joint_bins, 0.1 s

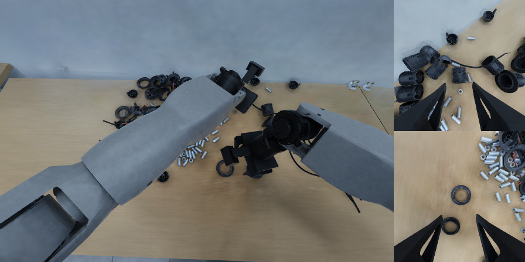R joints -22 -31 61 96 30 -28 69, 395 5 61, -11 29 -95, 94 35 0, 67. L joints 25 23 -51 -78 35 44 -2, 616 3 63, 46 -36 -82, -62 -79 0, 54. Torso joints -171. Base. Head 0 62. Camera 247 122 573, 42 4 -91, 8 -100 -1

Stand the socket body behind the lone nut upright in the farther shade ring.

128 128 128 128 128 128 128 194 128 128 127 128 129 128 128 152 128 128 128 128 128 128
